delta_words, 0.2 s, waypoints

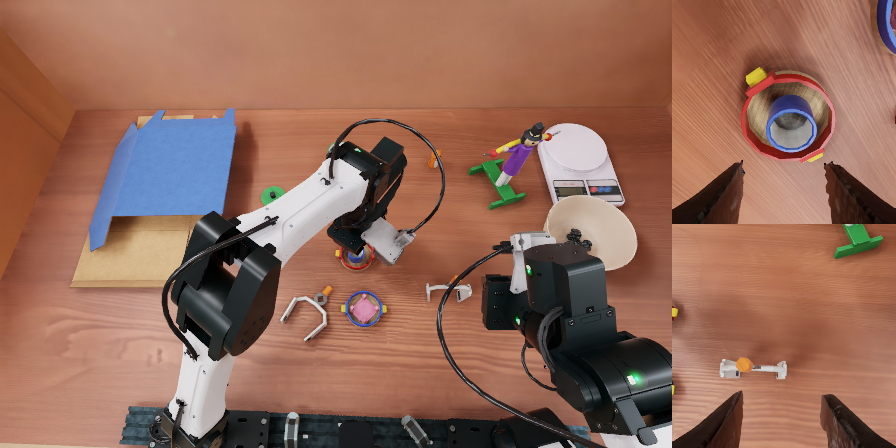R 227 550 168, 1 79 61, 100 0 -1, 43. L 13 670 295, 0 100 0, -61 0 -79, 44. Camera 752, -4 90 44, 100 4 0

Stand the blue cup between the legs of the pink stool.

R right 3 up 7 tipaway 2 cw 1 close 1 L left 2 down 33 near 3 tipnear 1 open 1
